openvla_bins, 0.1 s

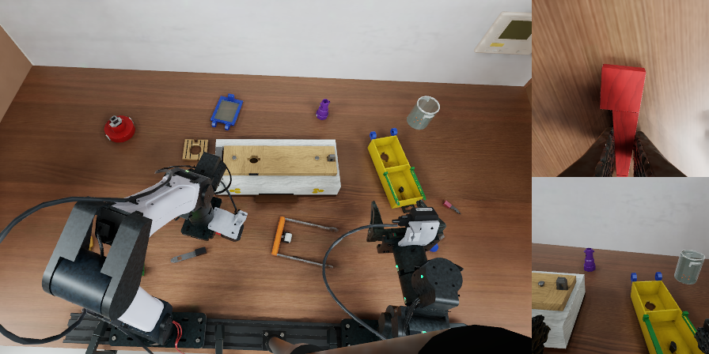R 271 62 705, -3 -86 52, 100 -5 -2, 89. L -145 127 855, -1 44 90, -26 86 -43, 11. Camera 836, 2 -45 -89

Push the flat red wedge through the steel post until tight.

128 128 128 128 128 128 255 128 124 122 129 128 128 0
